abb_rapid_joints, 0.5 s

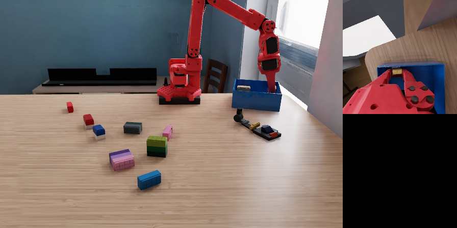R joints -89 5 22 49 -107, 8 226 33, 0 24 -97, 94 -33 -8, 16. Camera 653 -26 238, -92 1 -38, 1 100 0
MoveAbsJ [-89.3,5.1,21.7,49.3,-106.6], vmax, fine, tool0;
g_MoveTo 15.6;

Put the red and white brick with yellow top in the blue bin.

MoveAbsJ [-88.8,8.2,20.4,49.0,-105.6], vmax, fine, tool0;
g_MoveTo 0.0;
